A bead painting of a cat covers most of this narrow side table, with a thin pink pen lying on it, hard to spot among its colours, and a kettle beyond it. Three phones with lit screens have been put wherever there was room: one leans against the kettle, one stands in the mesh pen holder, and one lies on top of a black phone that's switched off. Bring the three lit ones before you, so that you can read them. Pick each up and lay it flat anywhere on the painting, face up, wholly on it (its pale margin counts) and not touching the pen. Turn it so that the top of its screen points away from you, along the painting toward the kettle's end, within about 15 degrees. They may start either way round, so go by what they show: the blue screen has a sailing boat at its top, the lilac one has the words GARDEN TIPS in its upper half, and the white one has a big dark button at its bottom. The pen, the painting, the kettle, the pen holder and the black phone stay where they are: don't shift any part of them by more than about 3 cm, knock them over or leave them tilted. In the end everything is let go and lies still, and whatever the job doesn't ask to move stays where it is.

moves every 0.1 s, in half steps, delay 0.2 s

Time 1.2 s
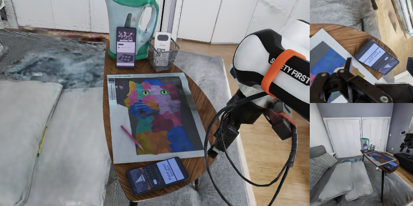C544 R545646359464592484474474407088e569558252

R409530495531430530500
R416528497531430530500
R430524498528436527500
R443520500526444525500
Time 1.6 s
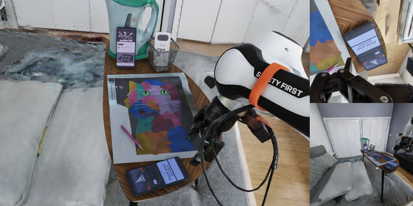C544 R534650358460590482508484402088e576559254

R455520499521456522500
R464520502516464519500
R474514503511478514500
R483506506508488511500
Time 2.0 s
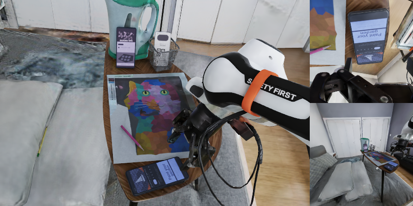C544 R526654357457588479534495406088e581560258

R491502506506494507500
R495500507506496507500
R495500507505498505500
R495500507503498505500
